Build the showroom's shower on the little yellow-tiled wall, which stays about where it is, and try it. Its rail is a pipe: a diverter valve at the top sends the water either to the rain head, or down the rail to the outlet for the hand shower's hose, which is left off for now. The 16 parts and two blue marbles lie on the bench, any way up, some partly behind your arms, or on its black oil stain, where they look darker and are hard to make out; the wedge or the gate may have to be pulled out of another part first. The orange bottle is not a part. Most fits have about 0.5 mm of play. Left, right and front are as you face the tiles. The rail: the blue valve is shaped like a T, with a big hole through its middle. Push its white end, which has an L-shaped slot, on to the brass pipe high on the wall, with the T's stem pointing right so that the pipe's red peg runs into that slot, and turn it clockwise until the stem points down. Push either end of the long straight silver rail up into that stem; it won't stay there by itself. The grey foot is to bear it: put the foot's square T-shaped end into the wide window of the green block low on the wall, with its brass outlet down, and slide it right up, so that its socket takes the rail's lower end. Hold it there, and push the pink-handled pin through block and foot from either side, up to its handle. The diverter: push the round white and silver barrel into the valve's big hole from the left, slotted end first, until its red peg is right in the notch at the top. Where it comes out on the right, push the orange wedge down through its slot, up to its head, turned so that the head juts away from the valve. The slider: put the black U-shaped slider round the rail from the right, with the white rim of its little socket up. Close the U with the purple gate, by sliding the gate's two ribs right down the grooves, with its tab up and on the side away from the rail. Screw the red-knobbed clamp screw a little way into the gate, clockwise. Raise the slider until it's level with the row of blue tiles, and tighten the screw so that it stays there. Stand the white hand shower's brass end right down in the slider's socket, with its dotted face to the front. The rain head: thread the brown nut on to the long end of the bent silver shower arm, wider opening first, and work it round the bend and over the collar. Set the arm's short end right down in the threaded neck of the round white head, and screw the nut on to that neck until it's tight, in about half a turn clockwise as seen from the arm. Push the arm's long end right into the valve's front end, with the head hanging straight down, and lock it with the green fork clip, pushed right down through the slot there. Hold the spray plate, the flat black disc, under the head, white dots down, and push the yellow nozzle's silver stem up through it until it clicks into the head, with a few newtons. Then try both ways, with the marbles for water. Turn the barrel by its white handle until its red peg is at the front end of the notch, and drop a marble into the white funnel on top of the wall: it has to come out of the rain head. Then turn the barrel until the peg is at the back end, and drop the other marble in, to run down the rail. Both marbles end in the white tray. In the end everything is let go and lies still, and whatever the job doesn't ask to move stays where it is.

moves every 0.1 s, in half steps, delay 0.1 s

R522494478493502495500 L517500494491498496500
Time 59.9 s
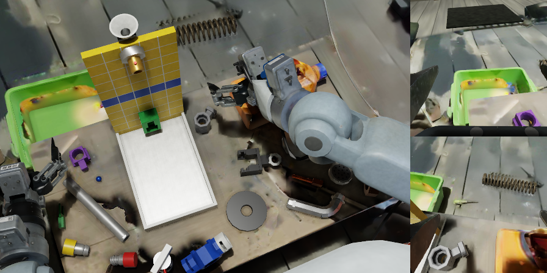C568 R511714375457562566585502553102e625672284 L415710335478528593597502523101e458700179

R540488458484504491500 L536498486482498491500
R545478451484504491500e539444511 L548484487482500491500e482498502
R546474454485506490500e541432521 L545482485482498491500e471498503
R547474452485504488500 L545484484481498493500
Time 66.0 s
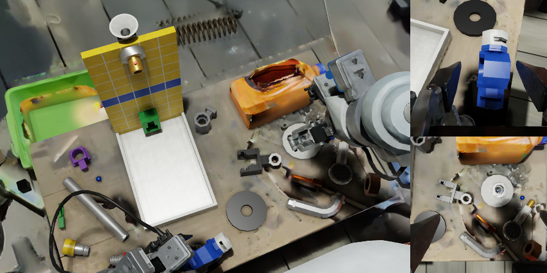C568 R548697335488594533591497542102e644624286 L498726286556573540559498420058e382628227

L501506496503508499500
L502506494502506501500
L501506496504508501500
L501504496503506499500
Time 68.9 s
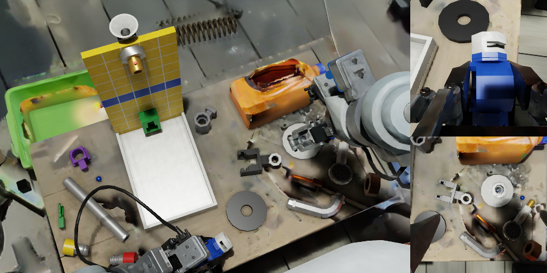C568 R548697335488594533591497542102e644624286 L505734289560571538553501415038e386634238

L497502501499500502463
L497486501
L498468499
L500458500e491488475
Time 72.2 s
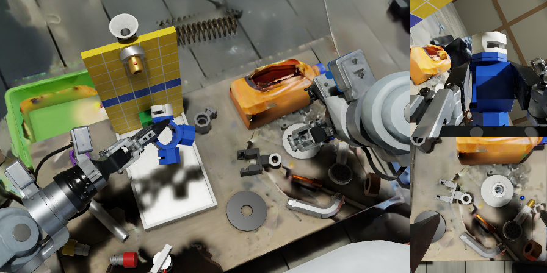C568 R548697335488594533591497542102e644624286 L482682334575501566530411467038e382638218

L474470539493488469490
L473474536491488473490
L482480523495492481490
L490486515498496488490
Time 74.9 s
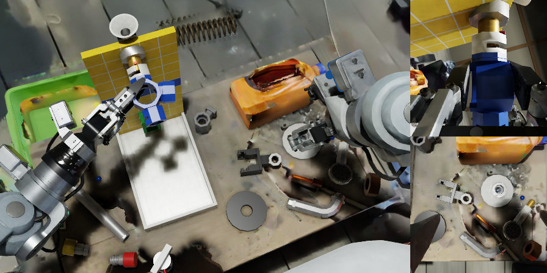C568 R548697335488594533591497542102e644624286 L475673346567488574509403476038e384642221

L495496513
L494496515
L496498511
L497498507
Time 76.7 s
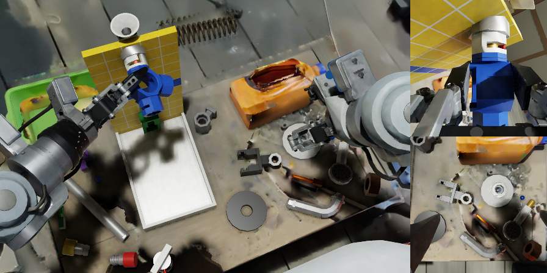C568 R548697335488594533591497542102e644624286 L473673349553528580554416494038e381629220

L500500500489490534490
L502500501489490534490
L502500501489490534490
L502500501489490534490
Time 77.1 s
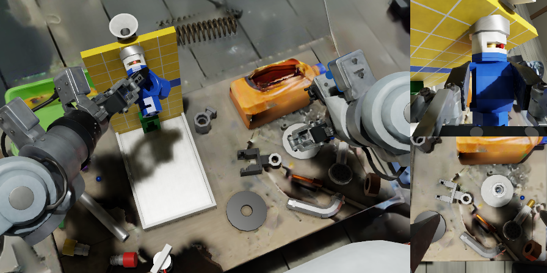C568 R548697335488594533591497542102e644624286 L473673349537547580573432506038e382626226

L502500501489492534490
L499500502489492534490
L499500502490490535490e526484575
L500500500490490535490e533484580
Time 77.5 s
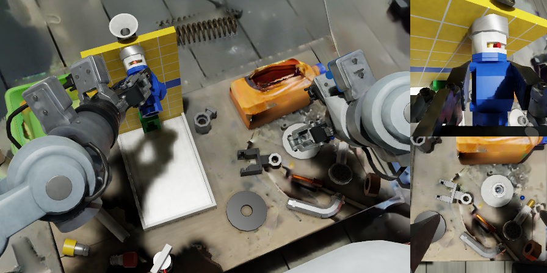C568 R548697335488594533591497542102e644624286 L473673349518561577587454516038e385620240

L502500501489490532490
L501500503487490533490
L499500502489492534490
L499500502489492534490
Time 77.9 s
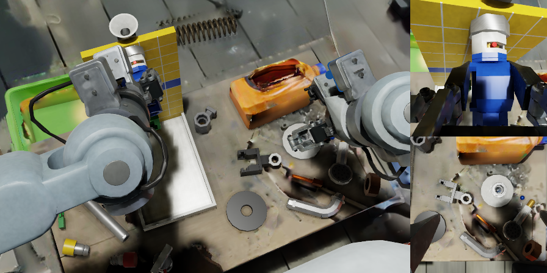C568 R548697335488594533591497542102e644624286 L472673349495569572594479526038e394615257

L499500502489490534490
L499500502492492527490e561430557
L499500502494496521490e552424538
L499498502497498512490
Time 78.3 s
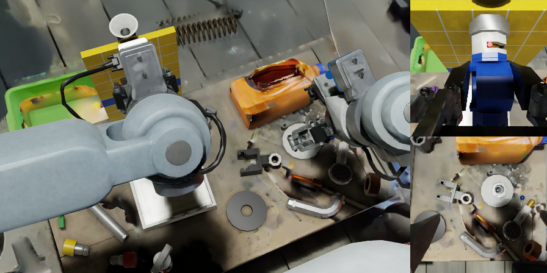C568 R548697335488594533591497542102e644624286 L472673349476571566594501533038e405605270

hold
hold
hold
hold
R477514515505500504460 L501500503500502500514
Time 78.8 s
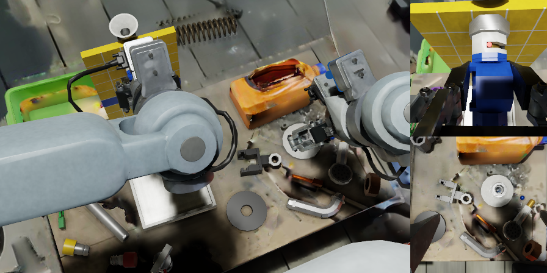C568 R548697335488594533591497542102e644625286 L472673349473571565594505534038e409600272

R457530528510502508460 L501500503500502500513
R446542528507504509462 L501500503500500500511e512458496
R468530515502502505482 Le517444496
R463528511506502507493e481532520 L494488493
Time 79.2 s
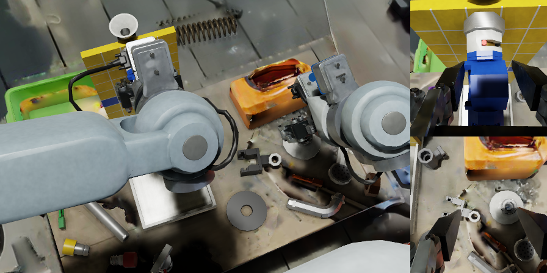C568 R540702340484591539591499541058e640636291 L473673349474572565594504533049e410597272

R450530519514504508500e473544526 L498484482
R437538513513504510500 L505480476e509456488
R461526506508502507500 L504486484e511454487
R462528502509502506500 L500484489
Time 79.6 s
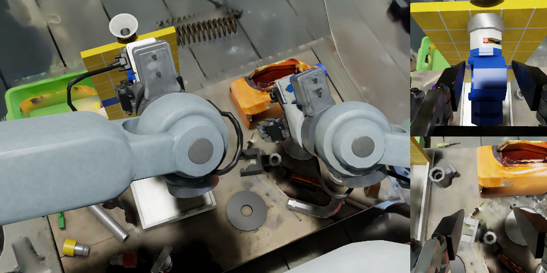C568 R531707344480586547592501539055e635646295 L474670347474571565594504533049e412590270

R447530509517504507500 L500488483
R431540500515504510500e451568519 L504486480
R460530497509502506500e471534514 L503490486e506472490
R461528500511502504500 L502494490e508472490
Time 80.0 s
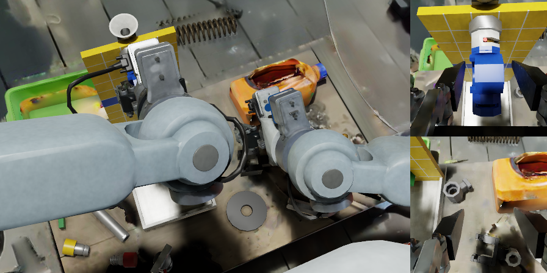C568 R520712346476578557593502536055e628657297 L475667344474571565594505533049e413585269

R444528506519506507500 L499494493
R434542493516506509500 L499496491
R439550495519508507500 L499500493
R449554499519510506500 L498500495
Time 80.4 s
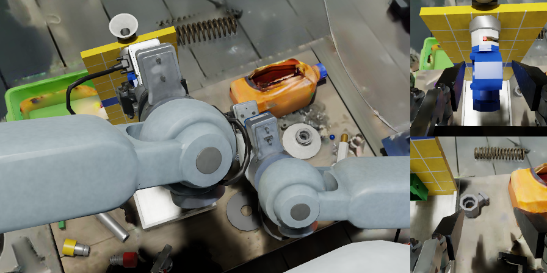C568 R509716348474567569595502532055e618669298 L475666343473571565594505533049e414582268

R457556494514510503500 L498502495e502488494
R478536496506506500500 L497502497e502488494
R489534500507506499500e478538470 L497502497
R493532508511508500500e479542461 L497502497
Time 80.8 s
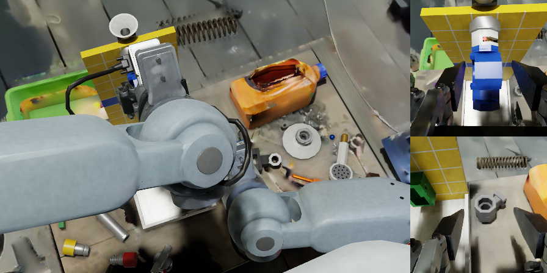C568 R502723348477559577596502527055e609679295 L475666343473571565594505533049e415580268

R492542499506508500500 L497502497
R497530503508506501500 L499504497
R496524500506504500500 L499504497
R496522499e490526466 L497504497
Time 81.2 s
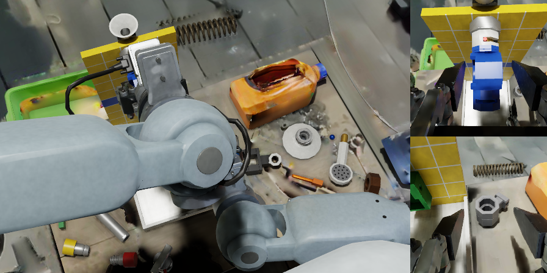C568 R500728349480553582597501523055e605686290 L475666343473571565594505533049e415580268

R497518501503502499500e490528460 L497502497
R506520502504506500500 L497502497
R503520503504506500500 L497502497
R501518503 L497502497
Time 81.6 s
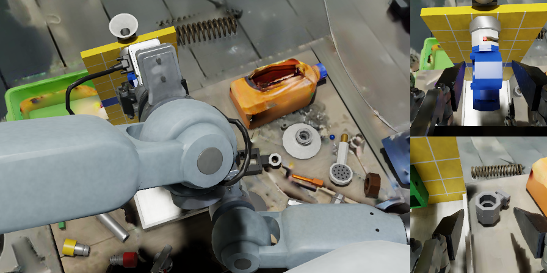C568 R500731350482550584598501521055e604689284 L475666343473571565594505533049e415580268

R500514500e497514475 L497502497
R501506498e499512476 L497502497
R503506499
hold
